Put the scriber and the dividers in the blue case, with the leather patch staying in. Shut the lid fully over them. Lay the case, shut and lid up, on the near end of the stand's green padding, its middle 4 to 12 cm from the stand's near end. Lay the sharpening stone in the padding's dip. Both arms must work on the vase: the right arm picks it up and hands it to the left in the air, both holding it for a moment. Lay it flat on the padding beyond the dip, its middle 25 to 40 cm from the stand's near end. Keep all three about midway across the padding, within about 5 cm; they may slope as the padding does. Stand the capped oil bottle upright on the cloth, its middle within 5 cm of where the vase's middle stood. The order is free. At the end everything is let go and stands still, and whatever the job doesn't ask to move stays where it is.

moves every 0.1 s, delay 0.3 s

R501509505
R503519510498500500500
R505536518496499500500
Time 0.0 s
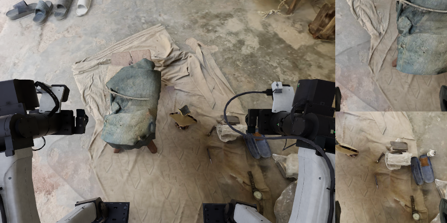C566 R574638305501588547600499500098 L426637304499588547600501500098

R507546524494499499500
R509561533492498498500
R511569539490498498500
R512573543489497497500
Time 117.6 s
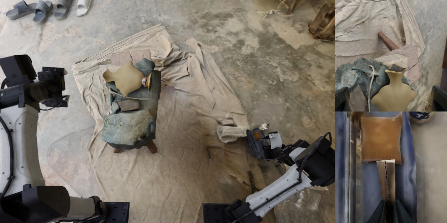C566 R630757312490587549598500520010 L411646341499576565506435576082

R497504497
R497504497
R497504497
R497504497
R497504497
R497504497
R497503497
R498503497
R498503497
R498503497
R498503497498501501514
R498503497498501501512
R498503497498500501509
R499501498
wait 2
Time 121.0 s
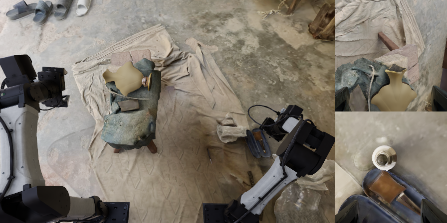C566 R629736331513596523575506434062 L411646341499576565506435576082

R499504496492511501500
R500501494494506499500
R502496496497503498500
R504493500499502497500
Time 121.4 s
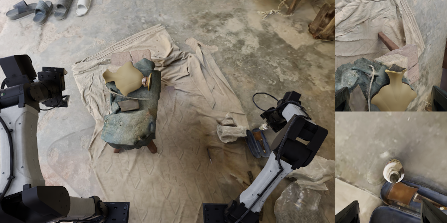C566 R630733338515598513554503416062 L411646341499576565506435576082

R505493502499501496500
R505493502499501496500
R505493502499500496500
R505493503500500496500
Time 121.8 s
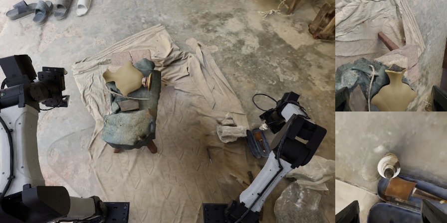C566 R629735336513599509551501414062 L411646341499576565506435576082

R505492503500500496500
R505493503500500496500
R505493502499500496500
R504493502499500496500
R504493502499500496500
R513497510503500494500
R521502518506499492500
R522512519506499493500
R522519516505498494500
R518522513503498495500
R518522511502499495500
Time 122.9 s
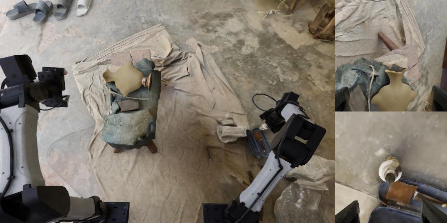C566 R630737338515598511551502414062 L411646341499576565506435576082

R518519512503499495500
R517518512503499495500
R516513510502499495500
R515509509502499496500
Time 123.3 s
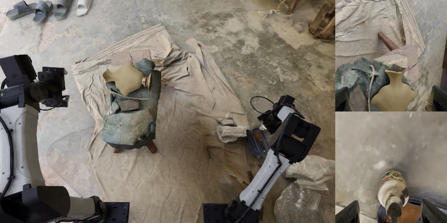C566 R632747340515598512552502415062 L411646341499576565506435576082

R507504502499500497500
R500501497497501499500
R500498497497501499500
R501497497497501498500
